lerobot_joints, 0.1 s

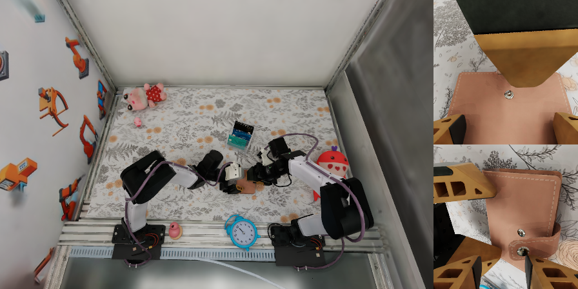R joints 17 83 41 -38 -37 21, 209 -139 57, -4 62 -79, -4 -79 -62, 34. L joints -50 114 47 30 34 24, 219 -98 29, 1 -87 -49, -100 -1 0, 66. Camera -118 -12 946, 48 2 -87, 2 -100 -1
{"right_j1.pos": 16.9, "right_j2.pos": 83.1, "right_j3.pos": 41.2, "right_j4.pos": -37.7, "right_j5.pos": -37.0, "right_j6.pos": 21.2, "right_grip.pos": 37, "left_j1.pos": -50.5, "left_j2.pos": 113.8, "left_j3.pos": 46.7, "left_j4.pos": 30.2, "left_j5.pos": 33.7, "left_j6.pos": 23.8, "left_grip.pos": 71}

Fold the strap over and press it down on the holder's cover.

{"right_j1.pos": 17.9, "right_j2.pos": 84.2, "right_j3.pos": 41.0, "right_j4.pos": -34.1, "right_j5.pos": -35.7, "right_j6.pos": 22.2, "right_grip.pos": 30, "left_j1.pos": -50.5, "left_j2.pos": 113.8, "left_j3.pos": 46.7, "left_j4.pos": 30.2, "left_j5.pos": 33.7, "left_j6.pos": 23.8, "left_grip.pos": 71}
